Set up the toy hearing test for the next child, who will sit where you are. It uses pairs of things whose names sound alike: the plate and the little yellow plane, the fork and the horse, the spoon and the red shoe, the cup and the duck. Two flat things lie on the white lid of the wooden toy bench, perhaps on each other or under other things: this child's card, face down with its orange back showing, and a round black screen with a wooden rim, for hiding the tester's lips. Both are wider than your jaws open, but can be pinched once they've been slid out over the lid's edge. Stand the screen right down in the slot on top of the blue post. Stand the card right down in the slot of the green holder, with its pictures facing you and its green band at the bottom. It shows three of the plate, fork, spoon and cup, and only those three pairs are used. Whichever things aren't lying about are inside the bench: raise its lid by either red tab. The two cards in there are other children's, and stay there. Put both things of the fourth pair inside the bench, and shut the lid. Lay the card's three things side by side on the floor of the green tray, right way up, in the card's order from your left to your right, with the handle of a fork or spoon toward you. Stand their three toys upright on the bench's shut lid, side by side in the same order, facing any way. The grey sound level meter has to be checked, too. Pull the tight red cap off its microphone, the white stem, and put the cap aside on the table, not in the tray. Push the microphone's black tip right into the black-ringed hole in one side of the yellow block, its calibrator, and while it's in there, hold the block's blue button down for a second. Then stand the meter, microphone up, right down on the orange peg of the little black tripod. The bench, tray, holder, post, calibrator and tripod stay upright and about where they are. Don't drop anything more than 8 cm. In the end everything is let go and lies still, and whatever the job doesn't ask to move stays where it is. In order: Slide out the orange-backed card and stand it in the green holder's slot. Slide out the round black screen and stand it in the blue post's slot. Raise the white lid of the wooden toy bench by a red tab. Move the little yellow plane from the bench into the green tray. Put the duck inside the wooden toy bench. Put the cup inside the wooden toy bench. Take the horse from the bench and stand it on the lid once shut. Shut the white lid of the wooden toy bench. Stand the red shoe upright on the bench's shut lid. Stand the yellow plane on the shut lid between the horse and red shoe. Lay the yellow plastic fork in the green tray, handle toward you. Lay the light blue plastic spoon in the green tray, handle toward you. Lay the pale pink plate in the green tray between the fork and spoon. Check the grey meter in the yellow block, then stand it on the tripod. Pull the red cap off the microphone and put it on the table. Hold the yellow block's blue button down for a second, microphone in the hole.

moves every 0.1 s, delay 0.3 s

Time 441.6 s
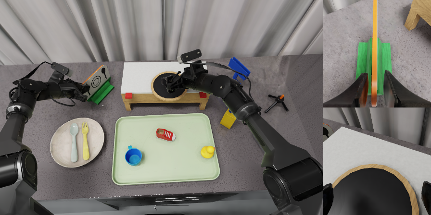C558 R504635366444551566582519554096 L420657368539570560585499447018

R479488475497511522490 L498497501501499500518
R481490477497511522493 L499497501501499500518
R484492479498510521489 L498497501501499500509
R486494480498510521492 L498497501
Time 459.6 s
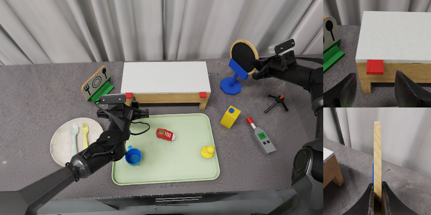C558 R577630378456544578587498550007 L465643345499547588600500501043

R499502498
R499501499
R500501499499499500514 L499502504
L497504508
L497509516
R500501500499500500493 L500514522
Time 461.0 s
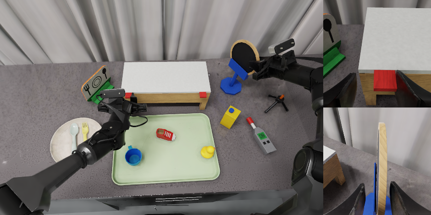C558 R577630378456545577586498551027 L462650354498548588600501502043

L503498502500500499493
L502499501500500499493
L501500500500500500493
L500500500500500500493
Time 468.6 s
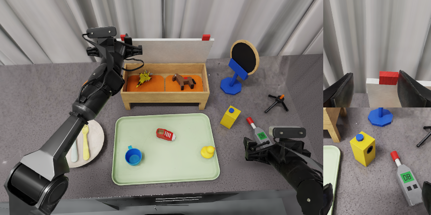C558 R570638307499562578600500502099 L460606380495526596600500505049

L526475495509511498500
L526475495509511498500
L526475495509511498500
L524477496509510498500
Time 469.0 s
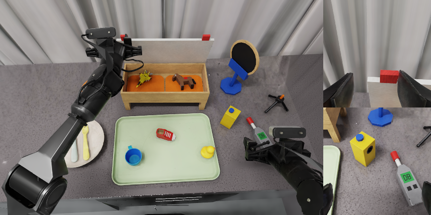C558 R570638307499562578600500502099 L459606380495526596600500505049

L520481498507509498500
L515487500505507498500
L510493501503505499500
L506495501502503499500
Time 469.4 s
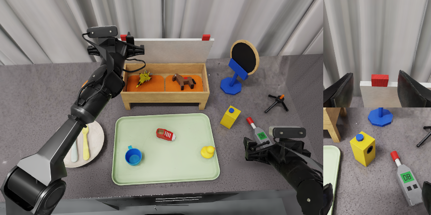C558 R570638307499562578600500502099 L463602378500522598600499500049

L503497500
hold
hold
hold
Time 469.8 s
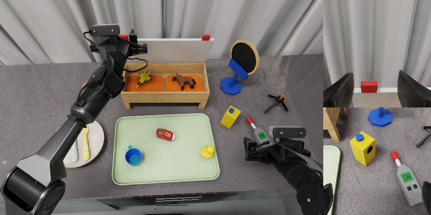C558 R570638307499562578600500502099 L466600379504519598600498496049

R498502500500498500500 L499507500497500500500
R497504500499496500500 L499514500494501501500
R492509500499490499495 L500528499488502502500
R487515500498485499495 L500540498483503504500
R488515500497487500495 L498535499485502504500
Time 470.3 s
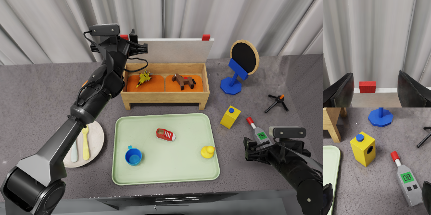C558 R570638307498562579600499503099 L467601378506520598600498495049

R485517501497485501493 L499540499483503504495
R483519501496483502493 L501545500481503504495
R484518500496484502500 L502540500484503504495
R481518500496483503493 L503544499483504504494
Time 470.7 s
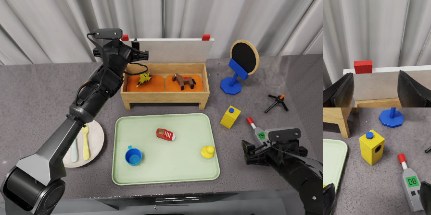C558 R567640307490562578599495516091 L467610377509535593600499491047

R478519499496481503495 L503546498482504503495
R480517499496484504500 L502538499484504502500
R478518498496482505493 L503541498483504502500
R475519498495480505495 L504544498481505503500
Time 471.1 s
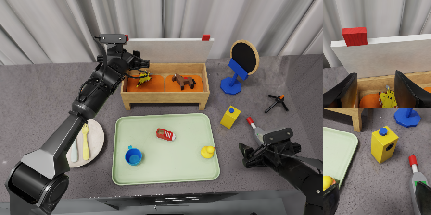C558 R564643307480564575595493531083 L468621376511550586599501487040

R476517497495482505494 L504538498484504502500
R474517496495481505493 L504541496483504502500
R471518495495479506493 L505543495482504502500
R473516494495481507495 L504534496485503501500
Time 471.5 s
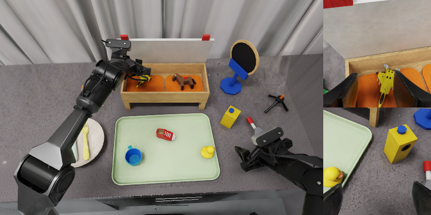C558 R561648308470566569588491547076 L469632375513565575598502481039

R472516493495480507493 L503529496487503501500
R469517493494477507493 L502524496489502500500
R466519492494474507493 L501516496492501499500
R466517491494475507495 L501511496494500499500
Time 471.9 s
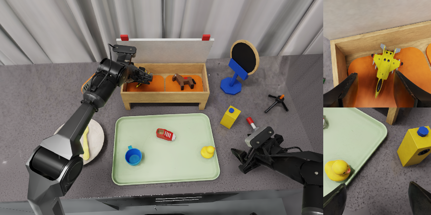C558 R558652309461568562579490561067 L470643374513577563597502477039

R470512490495480507500 L501507497496500498500
R472508489495482507500 L500506497496500498500
R474506489495484507500 L500506497497500498500
R475504489496485507500 L500506497497499498500
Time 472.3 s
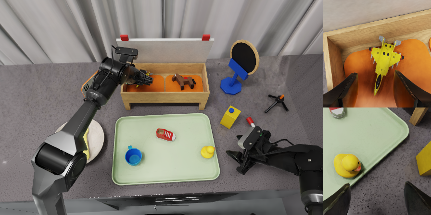C558 R553659309449572548562492578059 L471647374513580558597502475039

R475504488495486508500 L500505497497499499500
R477502488495488508500 L500505497
R477501488495488508500 L500504498
R477501487495487508500 L500502499
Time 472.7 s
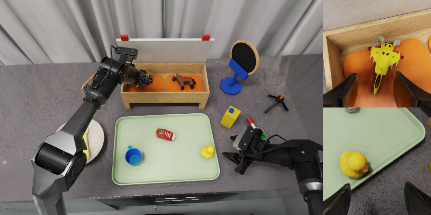C558 R550662310445573541552492585059 L471647373514581557597501475039

R478500487495489508500
R480498486495492508500
R481496485495494508500
R482496486495494508500
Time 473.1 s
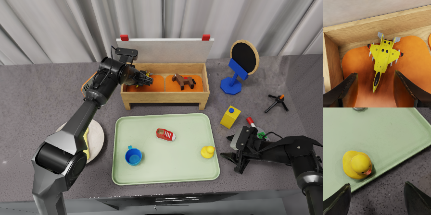C558 R548664310443574536546493588059 L471648373514582556597501475039

R482496486495494508500
R483496486495495508500
R485496487496495508500
R488497489496496506500
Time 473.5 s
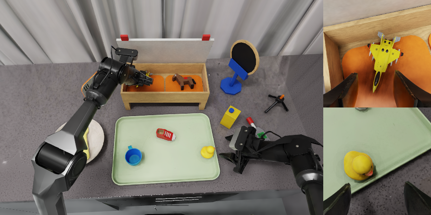C558 R548664310442574535545493589059 L471648373514582556597501475039

R492499491497497504500
R496501494498499502500
R498501496
R499500498
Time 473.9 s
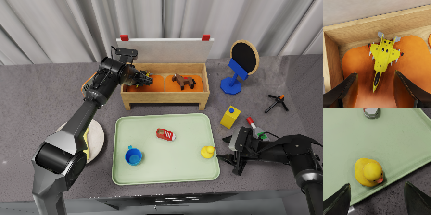C558 R544663308437571531542498591059 L471648373514582556597500475039

hold
hold
hold
R497503501500499500500 L502504501
